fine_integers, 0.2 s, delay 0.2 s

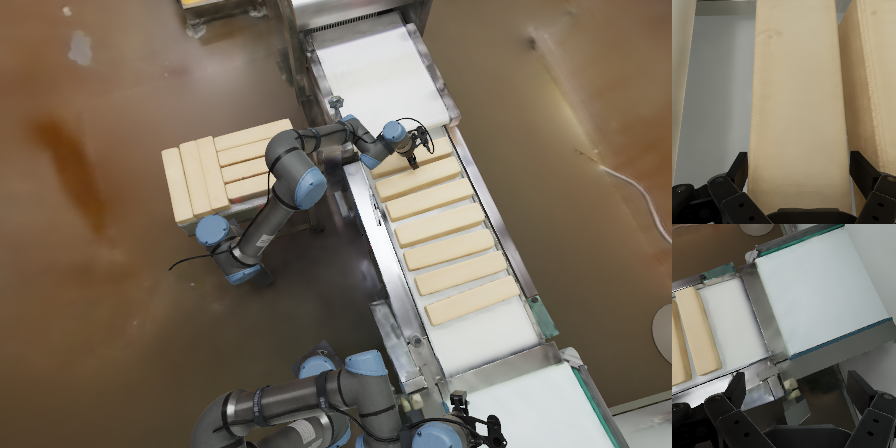R 235 -596 504, 34 -32 -88, -65 -76 2, 88. L 834 130 39, 41 -14 -90, -34 -94 0, 87. Camera 107 -262 1493, 19 24 -95, 78 -62 0
23526,-59561,50379,27050,-9906,6581,8760,83357,12992,3927,29480,-5161,6720,8741

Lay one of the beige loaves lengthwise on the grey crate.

23488,-59579,50355,27050,-9902,6580,8760,83246,12993,3733,29485,-5159,6686,7960
